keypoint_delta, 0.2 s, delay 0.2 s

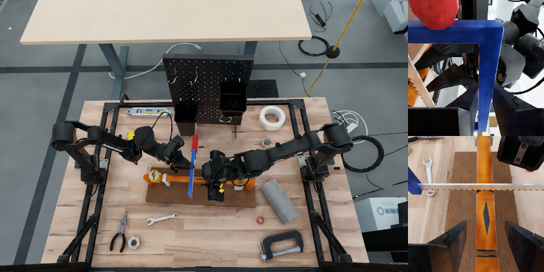R -25 903 264, -69 73 4, 6 0 100, 39. L -69 828 289, 89 -1 -45, -1 -100 0, 13. Camera 1029, -3 89 45, 100 3 0

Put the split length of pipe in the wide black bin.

R500509500498497497498497506 L493502501501512500500486500
